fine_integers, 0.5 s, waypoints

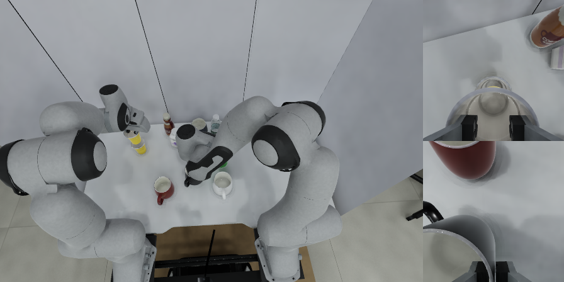R 353 51 109, 5 4 -100, 93 35 6, 6. L 502 321 183, 0 0 -100, -26 -97 0, 29. Camera -151 -41 1105, 53 -1 -85, -6 -100 -2
35268,5088,10889,17780,25679,911,560,50179,32101,18287,-31116,4043,-70,2888

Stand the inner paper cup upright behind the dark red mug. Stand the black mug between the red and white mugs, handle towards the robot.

30174,6701,11056,11306,28986,1046,0,50175,32100,18293,-31118,4043,-59,3614
